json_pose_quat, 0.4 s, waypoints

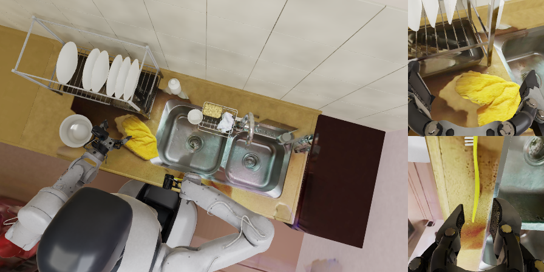R 237 -151 62, -1 9 -100, 98 19 0, 35. L 349 239 182, 94 -16 -31, -17 -99 0, 121. Camera 337 -190 1379, 10 5 -99, 38 -92 0
{"right": {"position": [0.237, -0.151, 0.062], "rotation": [0.032, -0.636, -0.771, -0.029], "gripper": 0.035}, "left": {"position": [0.349, 0.239, 0.182], "rotation": [0.051, 0.805, -0.068, 0.587], "gripper": 0.121}}

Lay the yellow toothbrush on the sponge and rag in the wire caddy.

{"right": {"position": [0.235, -0.151, 0.024], "rotation": [0.032, -0.635, -0.771, -0.029], "gripper": 0.036}}
